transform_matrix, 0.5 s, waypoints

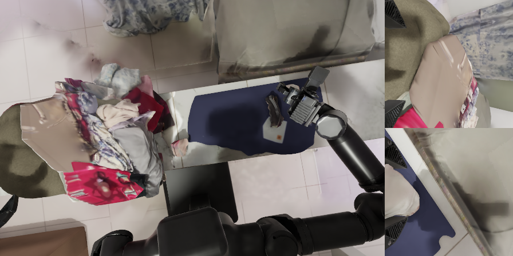R 453 -475 59, 40 -26 -88, -56 -83 0, 75. L 263 546 310, 72 -40 -57, -49 -87 -1, 103. Camera 308 -55 990, 5 1 -100, -16 -99 -2
right matrix: 0.732 -0.555 0.396 0.453 -0.490 -0.832 -0.261 -0.475 0.474 -0.003 -0.881 0.059; gripper: 0.075
left matrix: 0.492 -0.495 0.716 0.263 -0.288 -0.869 -0.402 0.546 0.822 -0.008 -0.570 0.310; gripper: 0.103

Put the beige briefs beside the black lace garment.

right matrix: 0.733 -0.557 0.390 0.451 -0.491 -0.831 -0.262 -0.475 0.470 0.001 -0.883 0.051; gripper: 0.034
